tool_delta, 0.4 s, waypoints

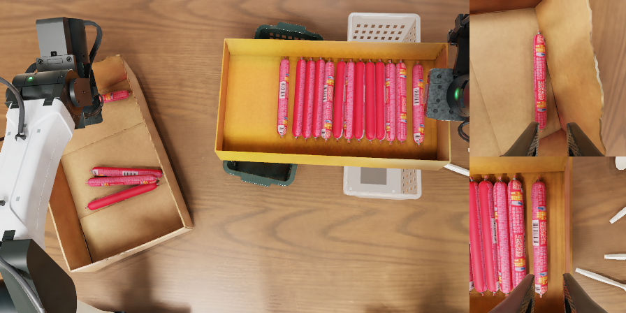R 256 677 237, 2 94 34, 100 1 -8, 21. L -341 731 279, -37 87 33, -13 -40 91, 20. Camera 875, -9 97 22, 100 9 0

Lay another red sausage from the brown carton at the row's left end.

R500500500500500500499 L489483611512495501499
